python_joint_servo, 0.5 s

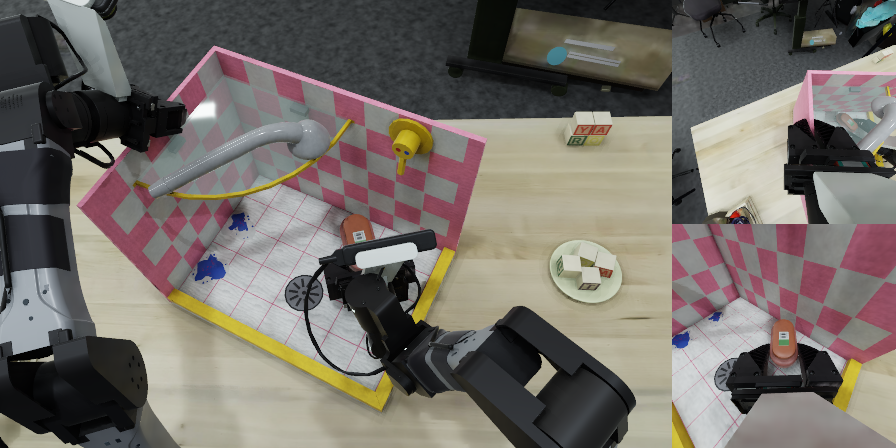R joints 46 115 46 44 29 13, 408 44 46, 90 23 -37, 25 -97 0, 57. L joints 16 109 125 -65 31 30, 489 294 311, 69 -32 -65, -42 -91 0, 8. Camera 8 7 843, 49 9 -87, 5 -100 -7
right.servo_j([0.801, 2.007, 0.808, 0.761, 0.511, 0.221])
right.gripper.move(0.057)
left.servo_j([0.286, 1.900, 2.183, -1.135, 0.537, 0.529])
left.gripper.move(0.008)

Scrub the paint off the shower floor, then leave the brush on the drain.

right.servo_j([0.721, 1.803, 0.482, 0.860, 0.505, 0.232])
right.gripper.move(0.044)
left.servo_j([0.286, 1.886, 2.163, -1.117, 0.543, 0.523])
left.gripper.move(0.000)
